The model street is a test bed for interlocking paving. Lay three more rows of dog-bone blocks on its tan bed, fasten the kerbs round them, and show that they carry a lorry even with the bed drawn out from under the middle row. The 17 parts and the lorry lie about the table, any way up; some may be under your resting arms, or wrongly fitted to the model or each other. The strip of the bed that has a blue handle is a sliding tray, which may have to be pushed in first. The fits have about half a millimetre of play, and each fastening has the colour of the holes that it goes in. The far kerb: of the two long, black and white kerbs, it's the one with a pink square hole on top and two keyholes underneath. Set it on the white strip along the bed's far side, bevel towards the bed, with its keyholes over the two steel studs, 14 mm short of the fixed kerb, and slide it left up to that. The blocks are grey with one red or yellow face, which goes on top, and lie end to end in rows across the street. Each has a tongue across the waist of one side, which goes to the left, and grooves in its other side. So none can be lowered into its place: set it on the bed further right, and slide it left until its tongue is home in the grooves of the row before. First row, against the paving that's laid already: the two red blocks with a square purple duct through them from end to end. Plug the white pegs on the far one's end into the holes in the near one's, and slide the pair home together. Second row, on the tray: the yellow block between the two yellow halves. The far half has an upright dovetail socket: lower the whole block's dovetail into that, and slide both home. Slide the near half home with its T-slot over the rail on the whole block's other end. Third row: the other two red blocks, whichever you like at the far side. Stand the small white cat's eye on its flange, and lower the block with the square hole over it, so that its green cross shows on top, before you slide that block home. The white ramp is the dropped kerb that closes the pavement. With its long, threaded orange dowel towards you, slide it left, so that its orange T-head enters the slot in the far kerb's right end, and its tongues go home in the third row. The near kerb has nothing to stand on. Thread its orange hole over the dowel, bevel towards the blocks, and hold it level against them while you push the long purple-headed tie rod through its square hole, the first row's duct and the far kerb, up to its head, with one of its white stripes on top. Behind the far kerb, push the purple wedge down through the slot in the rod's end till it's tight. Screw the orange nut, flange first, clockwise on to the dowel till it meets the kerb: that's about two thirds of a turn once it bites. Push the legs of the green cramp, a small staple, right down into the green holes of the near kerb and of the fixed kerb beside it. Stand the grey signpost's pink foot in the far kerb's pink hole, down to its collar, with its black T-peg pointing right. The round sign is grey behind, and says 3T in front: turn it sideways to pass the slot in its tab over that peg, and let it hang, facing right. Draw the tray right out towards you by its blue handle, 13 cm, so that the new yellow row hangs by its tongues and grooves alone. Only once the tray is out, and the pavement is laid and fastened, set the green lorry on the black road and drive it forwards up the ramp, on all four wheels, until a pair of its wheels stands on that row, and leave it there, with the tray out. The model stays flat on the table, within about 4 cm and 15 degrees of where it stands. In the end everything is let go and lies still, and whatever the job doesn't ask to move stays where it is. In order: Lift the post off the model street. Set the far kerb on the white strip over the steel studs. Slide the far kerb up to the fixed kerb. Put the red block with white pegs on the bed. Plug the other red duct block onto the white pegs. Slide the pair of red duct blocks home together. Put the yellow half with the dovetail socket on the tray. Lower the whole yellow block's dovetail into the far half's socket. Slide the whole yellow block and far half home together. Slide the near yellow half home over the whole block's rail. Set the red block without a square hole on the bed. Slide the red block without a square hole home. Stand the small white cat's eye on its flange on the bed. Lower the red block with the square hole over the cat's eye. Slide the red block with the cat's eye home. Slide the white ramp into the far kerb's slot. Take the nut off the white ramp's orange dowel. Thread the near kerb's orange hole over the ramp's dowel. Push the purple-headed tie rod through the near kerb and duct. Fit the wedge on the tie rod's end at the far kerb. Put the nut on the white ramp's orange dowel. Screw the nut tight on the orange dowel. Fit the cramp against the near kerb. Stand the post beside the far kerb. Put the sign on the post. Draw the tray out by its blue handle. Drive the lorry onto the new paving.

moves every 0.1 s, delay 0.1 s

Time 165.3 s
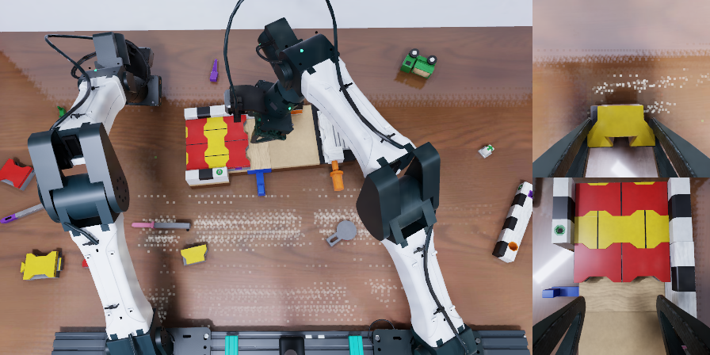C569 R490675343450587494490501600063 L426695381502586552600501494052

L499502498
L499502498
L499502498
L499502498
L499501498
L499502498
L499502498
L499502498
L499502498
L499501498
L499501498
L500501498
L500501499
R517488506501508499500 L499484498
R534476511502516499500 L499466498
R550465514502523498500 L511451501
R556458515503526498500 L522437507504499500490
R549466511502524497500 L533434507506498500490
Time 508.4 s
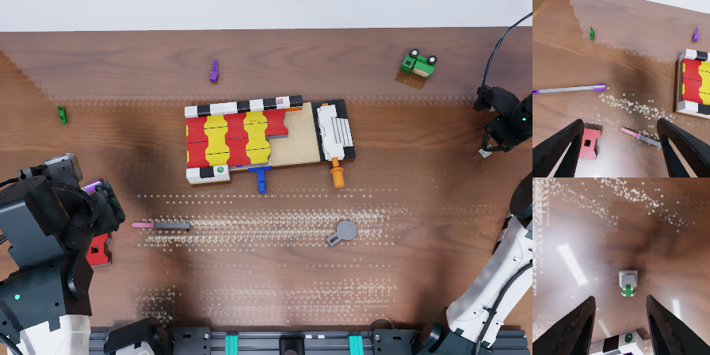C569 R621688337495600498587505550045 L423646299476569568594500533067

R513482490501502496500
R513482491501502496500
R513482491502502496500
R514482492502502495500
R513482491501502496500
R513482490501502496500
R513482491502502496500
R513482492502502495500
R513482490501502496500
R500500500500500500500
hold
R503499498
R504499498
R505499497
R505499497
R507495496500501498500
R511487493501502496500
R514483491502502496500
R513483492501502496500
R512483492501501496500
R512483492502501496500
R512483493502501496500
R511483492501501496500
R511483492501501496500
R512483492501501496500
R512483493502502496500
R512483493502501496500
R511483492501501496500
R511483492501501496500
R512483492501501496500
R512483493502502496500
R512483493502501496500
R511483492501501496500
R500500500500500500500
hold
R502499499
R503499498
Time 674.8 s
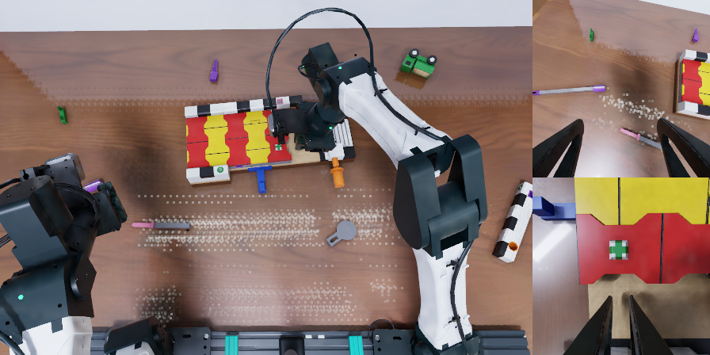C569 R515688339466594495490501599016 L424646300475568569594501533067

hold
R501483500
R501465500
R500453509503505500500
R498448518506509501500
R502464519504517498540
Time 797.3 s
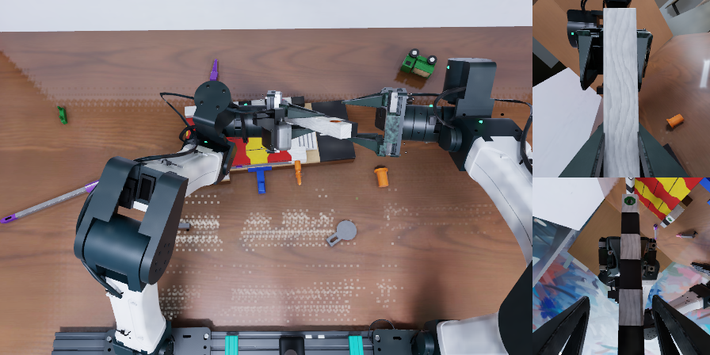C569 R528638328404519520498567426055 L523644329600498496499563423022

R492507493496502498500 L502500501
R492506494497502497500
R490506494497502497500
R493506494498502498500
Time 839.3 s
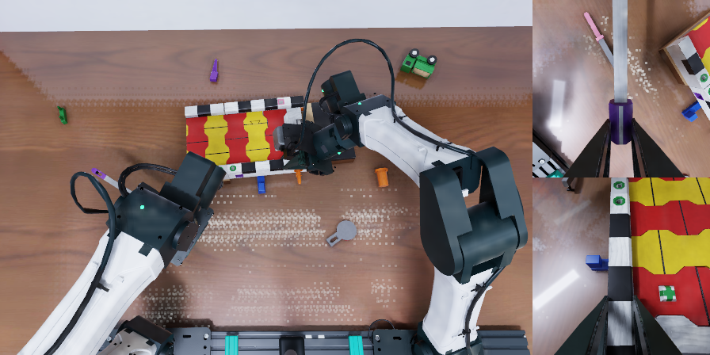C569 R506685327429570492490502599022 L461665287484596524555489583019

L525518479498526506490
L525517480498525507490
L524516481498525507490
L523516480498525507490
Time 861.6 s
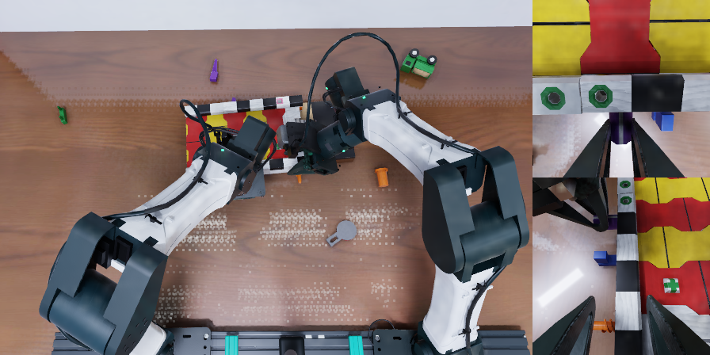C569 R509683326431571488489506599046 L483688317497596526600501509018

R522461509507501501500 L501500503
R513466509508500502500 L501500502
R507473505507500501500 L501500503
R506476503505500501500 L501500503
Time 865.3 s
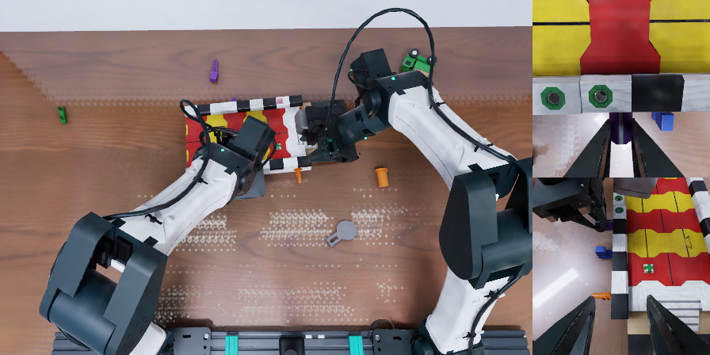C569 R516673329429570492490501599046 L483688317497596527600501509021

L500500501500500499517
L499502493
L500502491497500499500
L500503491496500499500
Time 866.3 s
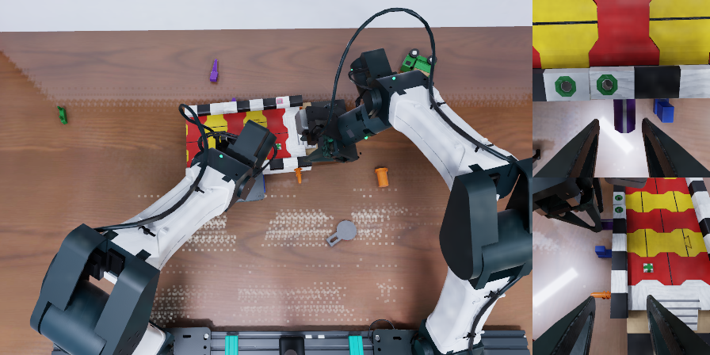C569 R516672329430571493490500599046 L482685314495595529600502508040

L472472464497499498500
L469473465496500498500
L480486471495501498500
L492498477495502498500
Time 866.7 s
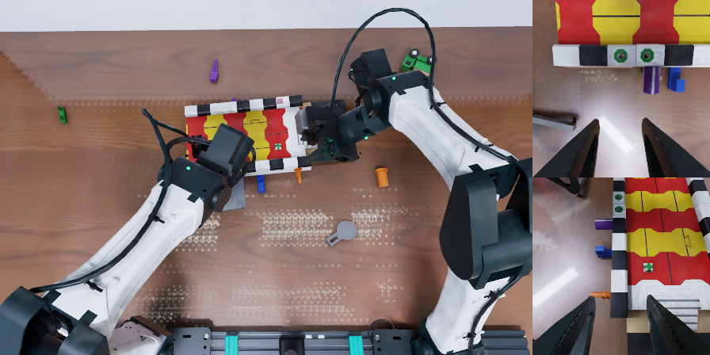C569 R516672329430571493490500599046 L473674308495595531599502511040

L499507479494502498500
L500508479493502498500
L500508479493501498500
L500507479493501498500
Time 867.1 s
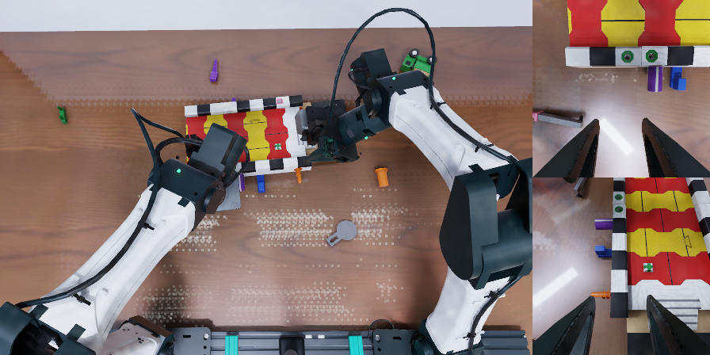C569 R516672329430571493490500599046 L472672308495595532599502510040

L500507479494501498500
L500507480494501498500
L500507480494501498500
L500507480494501498500
L500507480494501498500
L500507480494501498500
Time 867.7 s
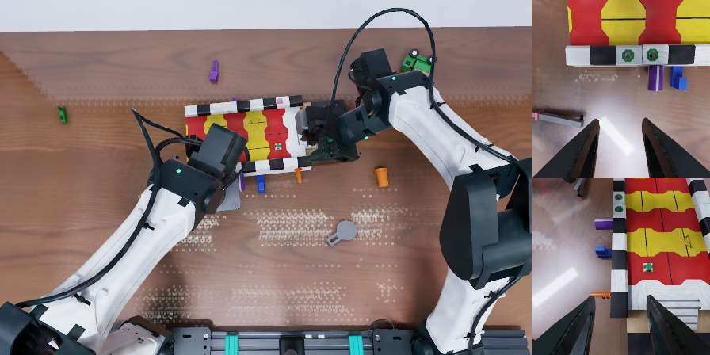C569 R516672329430571493490500599046 L472673307494595531599503510040

L502505484495501497500
L503502490497501497500
L503501495
L502501496
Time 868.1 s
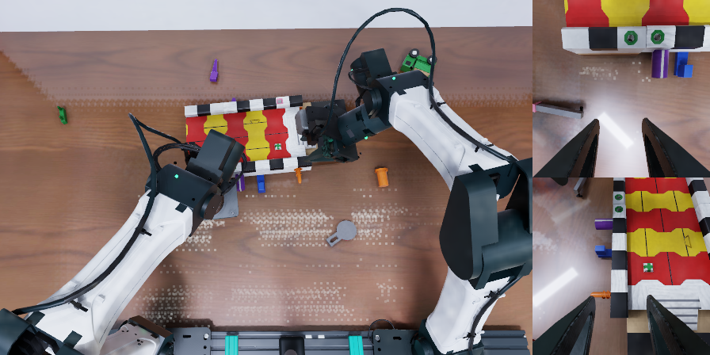C569 R516672329430571493490500599046 L472674304496596528600501509040

L501501496
L501501496
L501501496
L500501496
L500501496
L500501496
L500501496
L500501496
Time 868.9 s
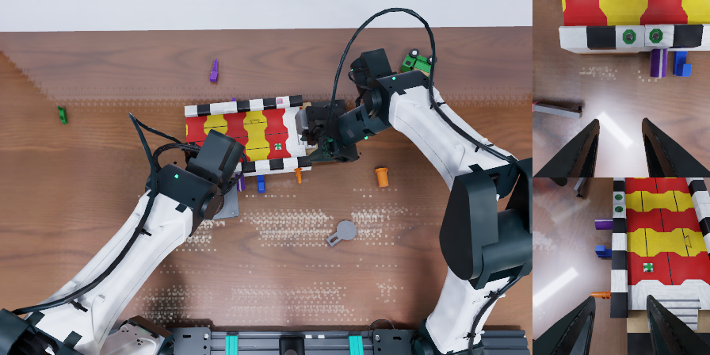C569 R516672329430571493490500599046 L472674303497596527600501509040

L501501497
hold
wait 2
L503495513502501499509
L506490527503502498509
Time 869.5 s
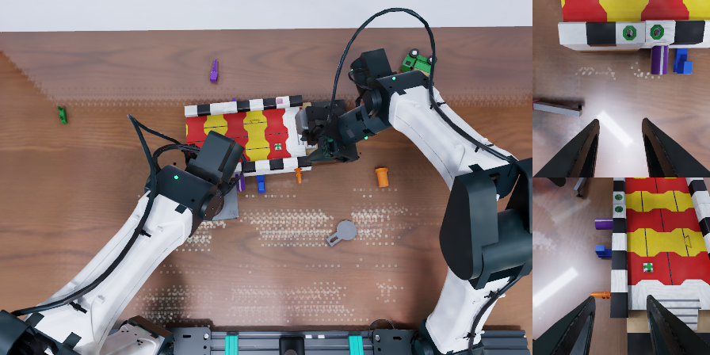C569 R516672329430571493490500599046 L472674303497596527600501509042

L509485539505503498505
L509482548506504497500
L508482549507505497500
L508483549507505498500
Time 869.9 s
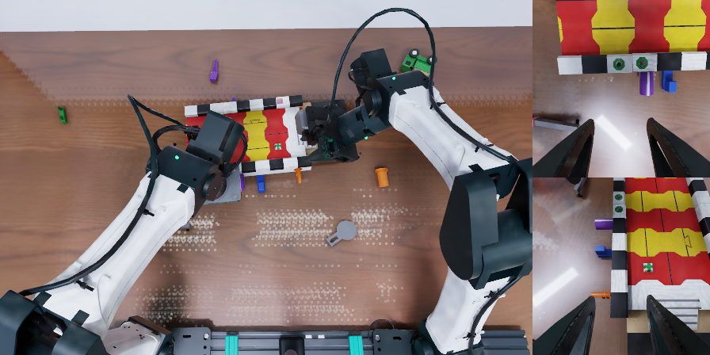C569 R516672329430571493490500599046 L474670312500595530600498507049

L506485549507505498500
L505486551508505498500
L503487550508505498500
L501490551508506499500
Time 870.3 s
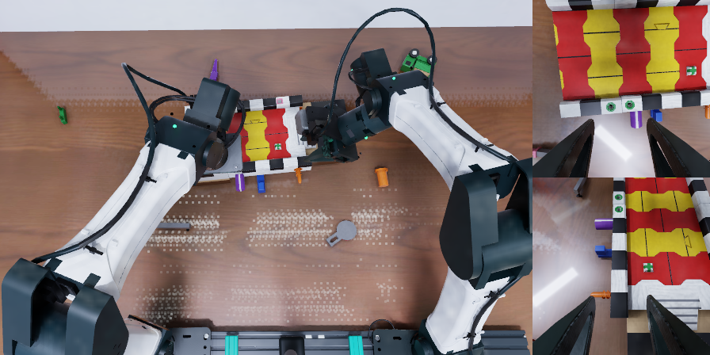C569 R516672329430571493490500599046 L476666326503593537600495503049

L500493552508506499500
L499495550507506500500
L498500549507506500500
L497503551508506500500
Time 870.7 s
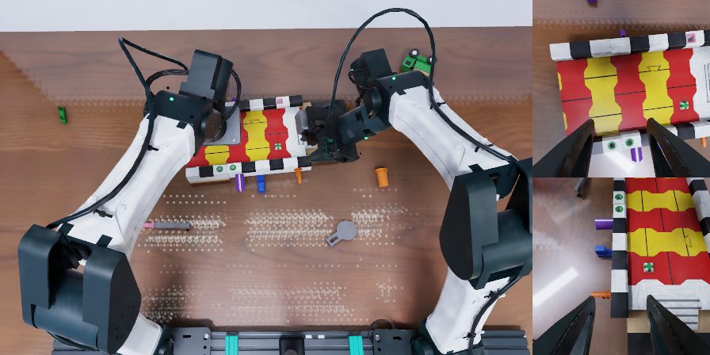C569 R516673329430571493490500599046 L475664340506590543600494498049

L496505546507505500500
L495510545506505500500
L494513546507505500500
L494513542507504500500
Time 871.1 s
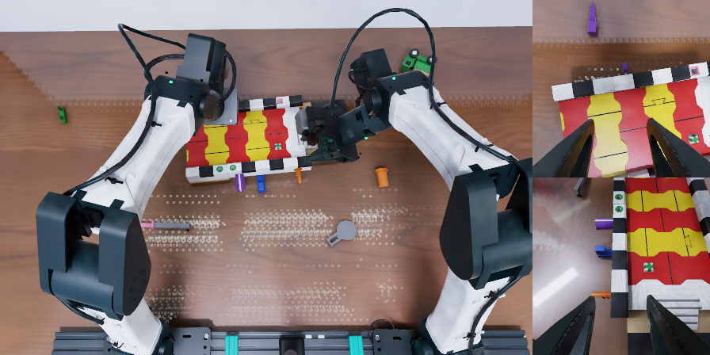C569 R516673329430571493490500599046 L474667353508587549600494494049

L492517539506504501500
L491518541507505501500
L491516539507504501500
L488520537506504502500
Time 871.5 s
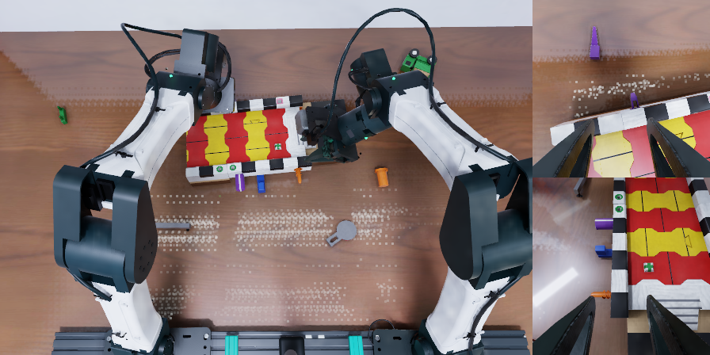C569 R516673329430571493490500599046 L472672364510583555599495490049

L489520536506504502500
L489519535506504501500
L491514525504503501500
L492511522504503501500
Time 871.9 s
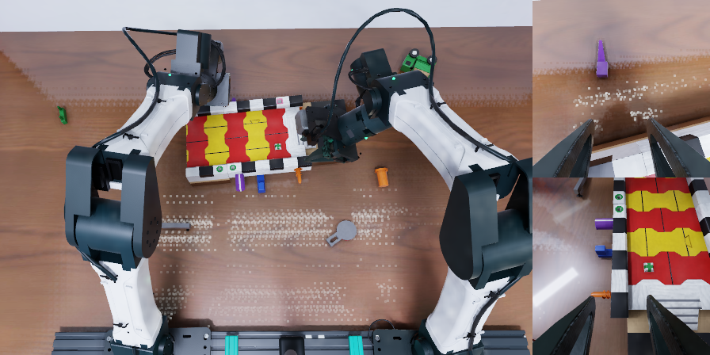C569 R516673329430571493490500599046 L468679373510580559599497487049

L494508523505503501500
L493509524505503501500
L492511520504502501500
L493510518503502501500
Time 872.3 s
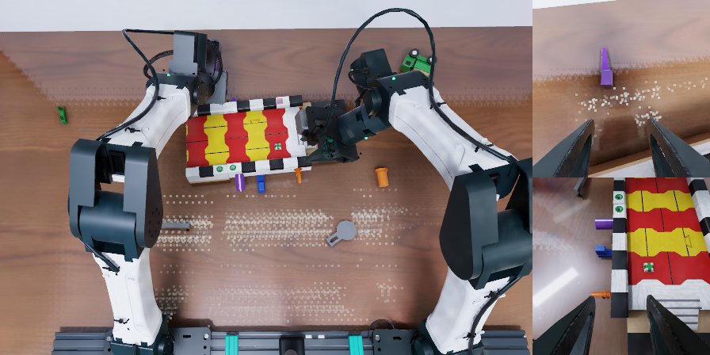C569 R516673329430571493490500599046 L467681377511578561599499485049

L494508517503501500500
L494507517504501500500
L494507517504501500500
L493508516503501500500
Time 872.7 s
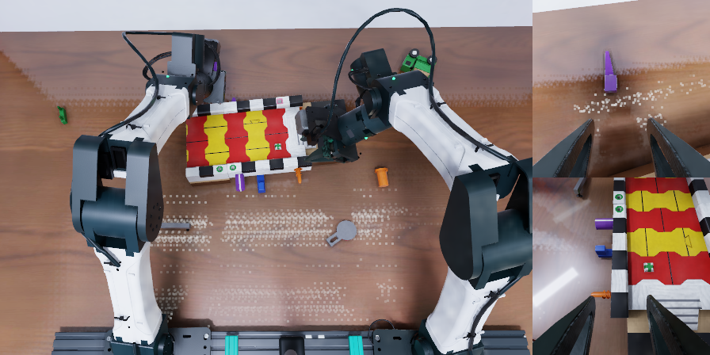C569 R516673329430571493490500599046 L466683379511577563599499484049

L495508514
L496506512
L497503512
L497502511
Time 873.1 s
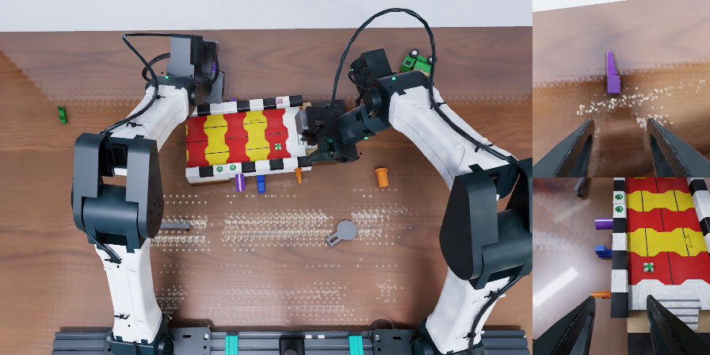C569 R516673329430571493490500599046 L465685380511577563599500484049

L497502511
L497502511
L497502511
L497502511
L497502511
L497502511
L497503507
L498503504
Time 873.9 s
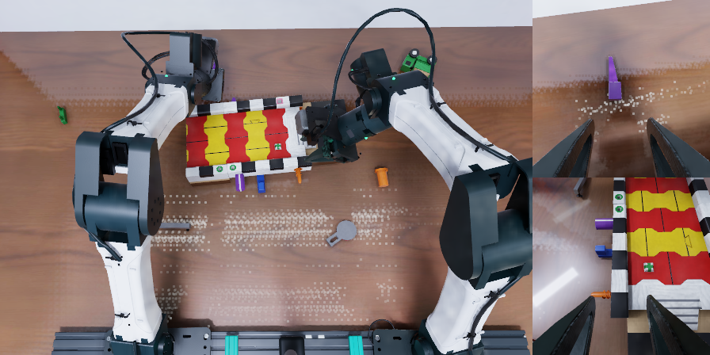C569 R516673329430571493490500599046 L464685382511576564599500483049

L500501502
L501500502
L500499502
L500499502
L500499502
L500499502
L500500502
hold
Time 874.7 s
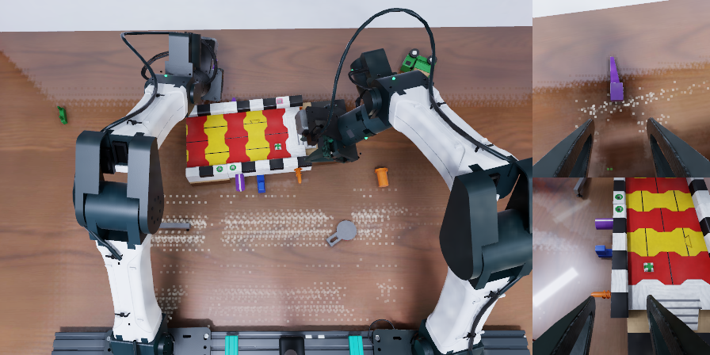C569 R516673329430571493490500599046 L464685383511576564599500483049

hold
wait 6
L501507508
L501513514501498500500
L500517514
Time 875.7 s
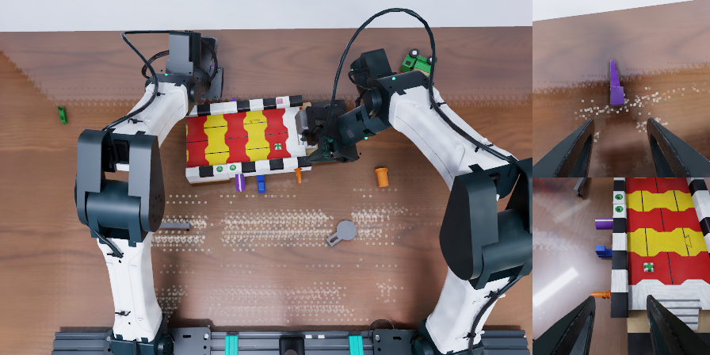C569 R516673329430571493490500599046 L464686385511575565599500483049

L501518510
L502513509
L502508509
L502505507
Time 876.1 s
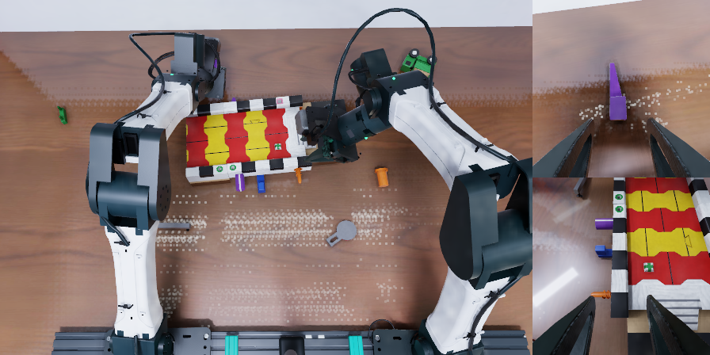C569 R516673329430571493490500599046 L465692389511575565599500483049

L502505506
L502506505
L502508505
L503508504
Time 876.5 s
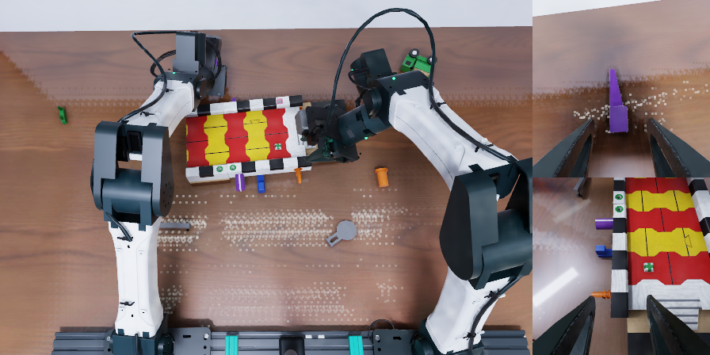C569 R516673329430571493490500599046 L465693391511575566599500483049

L502506502
L502503500
L502501500
L502500500
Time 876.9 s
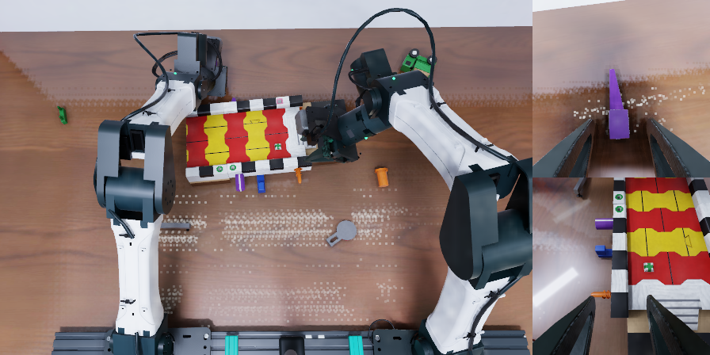C569 R516673329430571493490500599046 L465695392511575565599500483049

L502501500
L502501499
L502501499
L502502499
L502501499
L502501499
L502501499
L502501499
L502501499
L502501499
L502501499
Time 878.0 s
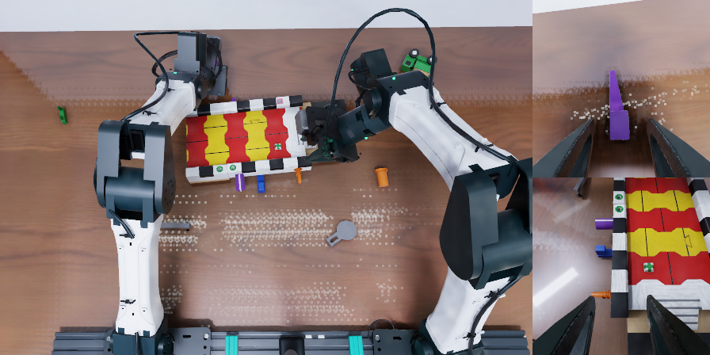C569 R516673329430571493490500599046 L465695392511575566599500483049

L502501499
L502501499
hold
hold
hold
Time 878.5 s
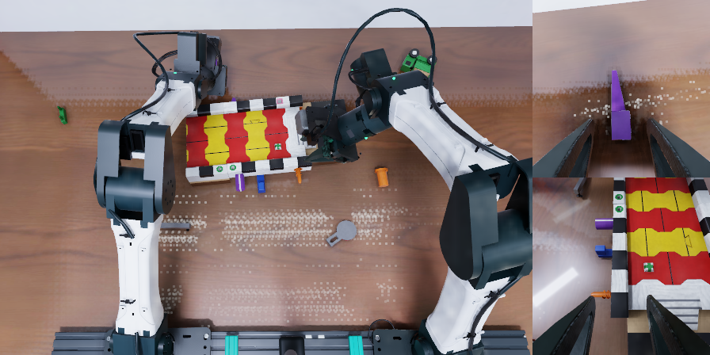C569 R516673329430571493490500599046 L465695392510575566599500485049

L501501499500500500460
L501501499500500500460
L501501499500500500474
L501501499500500500485
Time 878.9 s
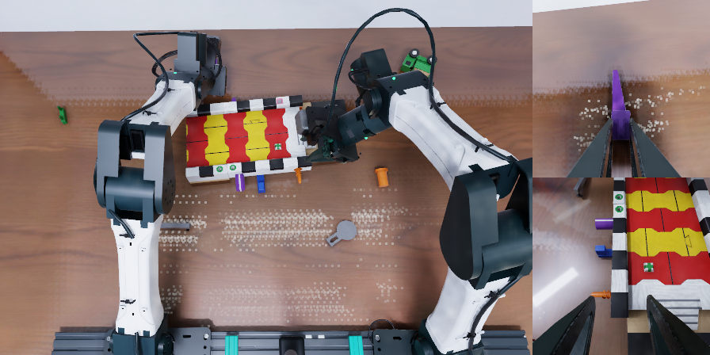C569 R516673329430571493490500599046 L464695392510575566599500485016

L501501499500500500485
L502501499499500500485
L502501499
L502501499
hold
L502501499
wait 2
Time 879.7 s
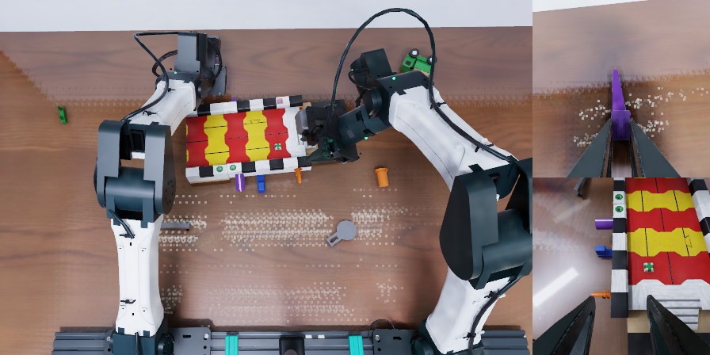C569 R516673329430571493490500599046 L464695392510575566599500486016

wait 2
R505486503500503499500
R511472506499507498500
R513462511501509498500
R515453517504510499500
R516451515504510498500
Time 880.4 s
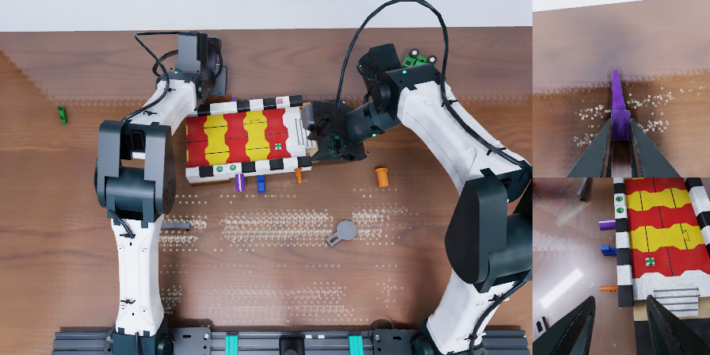C569 R520667328431572493495505600046 L465695392510575565599500486016

R516456512503510498500
R516456510503511498500
R517455507503511497500
R517457506503510497500
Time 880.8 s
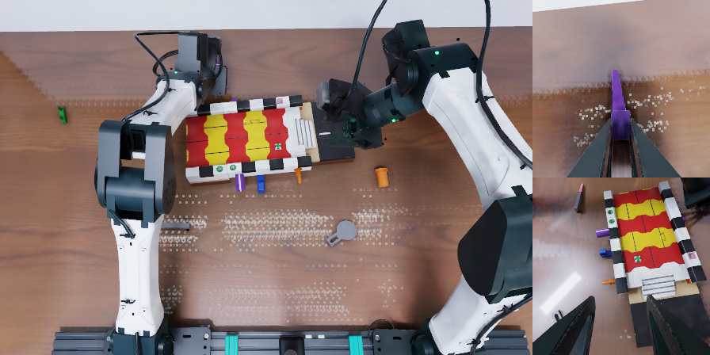C569 R525654329431573499505506600046 L465695392510575565599500486016

R517456504503511497500
R518456501503511498500
R518459500502511498500
R518462498503511498493
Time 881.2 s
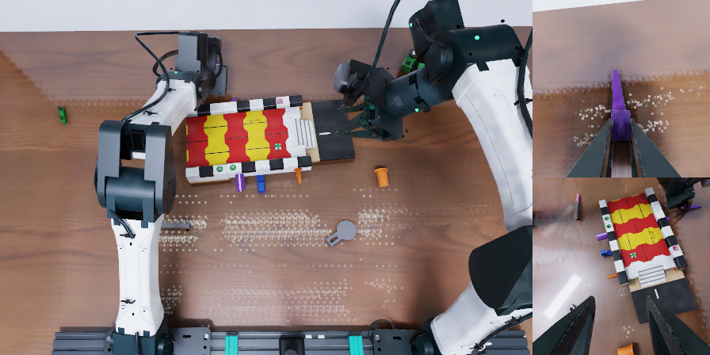C569 R530641328433574506516507599046 L465695392510575565599500486016

R518466496503511497493
R512485498502508498500
R506502503503505498500
R503510504501502498500
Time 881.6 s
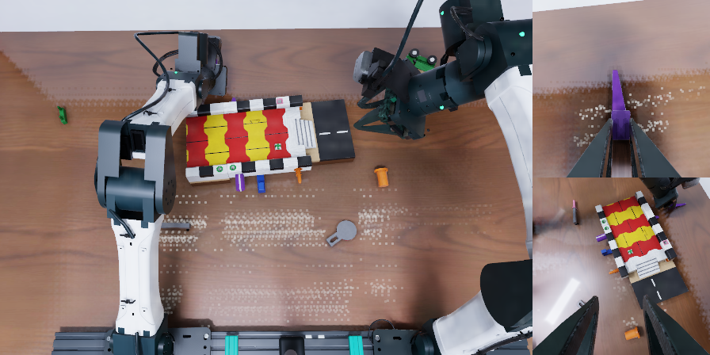C569 R535633326435575513525504597040 L465695392510575565599500486016

R502512502498502498500
R502506503 L498486500
R501505503 L498470500
R501503503 L497466501
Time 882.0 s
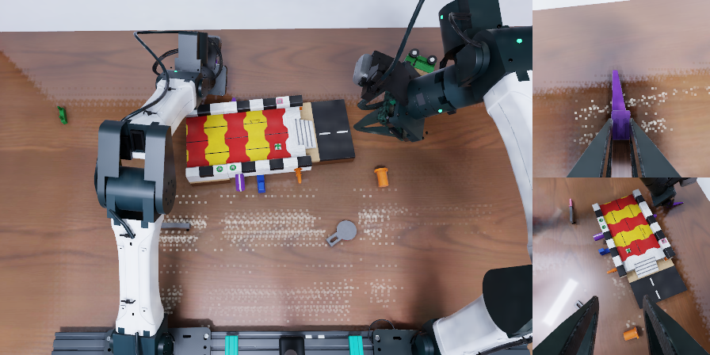C569 R535635326435575514526505597040 L465695392509576564599500486016

R501503503 L506455503506505501490
R501503503 L514444504511509502490
R501503503 L516441504512510502490
R501503503 L525437502515515502490
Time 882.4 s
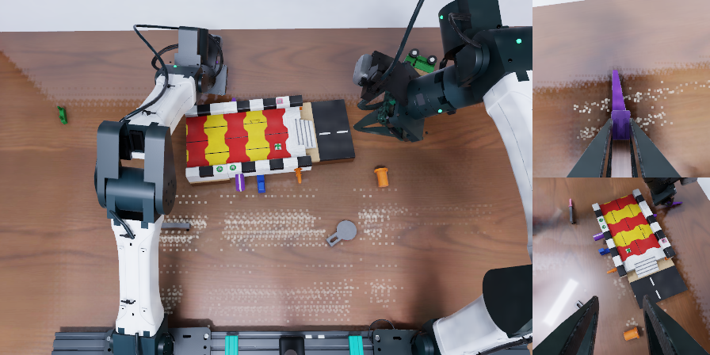C569 R535635326435575514526505597040 L466692391510578562598501483016

R501503503 L529440499517519503490
R501503503 L532446494518522505490
R501503502 L534451490518523506490
R501502501 L534453487518524507490
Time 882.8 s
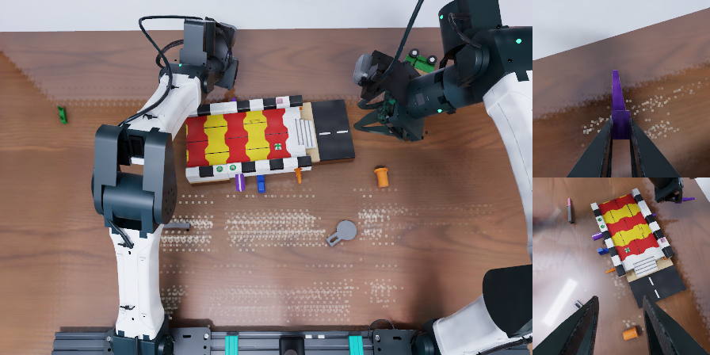C569 R535635326436575514526504596040 L475682391520569570594507467016

L534451486518524508490
L532449484520523508490
L532448483521523508490
L530449479521522508490
